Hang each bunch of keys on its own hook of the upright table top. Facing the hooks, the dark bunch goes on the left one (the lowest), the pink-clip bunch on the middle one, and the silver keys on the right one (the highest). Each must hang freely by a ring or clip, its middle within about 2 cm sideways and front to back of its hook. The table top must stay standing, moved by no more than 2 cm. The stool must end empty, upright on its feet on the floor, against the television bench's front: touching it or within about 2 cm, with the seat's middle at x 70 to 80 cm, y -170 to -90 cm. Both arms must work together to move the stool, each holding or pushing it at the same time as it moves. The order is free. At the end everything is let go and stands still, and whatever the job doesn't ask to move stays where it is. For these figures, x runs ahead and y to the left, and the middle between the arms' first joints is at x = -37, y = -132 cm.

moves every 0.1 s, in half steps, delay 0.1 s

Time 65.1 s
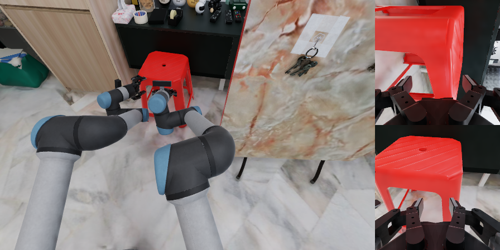C556 R476681433504555583600500495045 L440687451555535576520406529085

R496490499 L494480492
R497492497 L497484497
R497492497 L499486502
R498494499 L500486503
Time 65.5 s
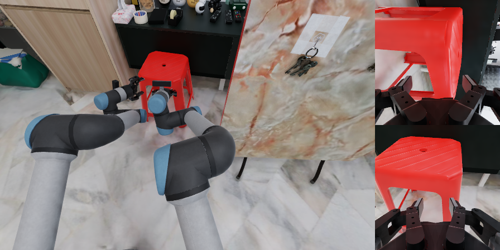C556 R476680433504555584600500495045 L439686450555535576520406529085

R497496500 L500486503
L502490501
L502492501
L502496501
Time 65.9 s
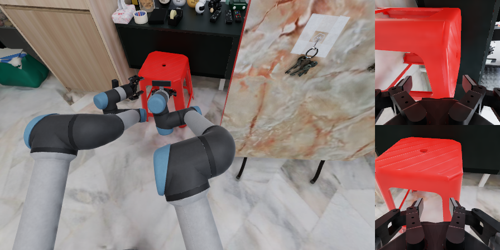C556 R476679433504555584600500495045 L439685450555535576520406528085

hold
hold
hold
hold
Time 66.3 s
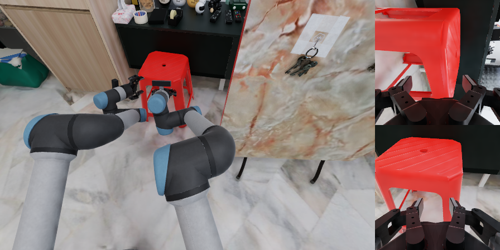C556 R476679433504555584600500495045 L439684450555534576520406528085

hold
hold
hold
hold
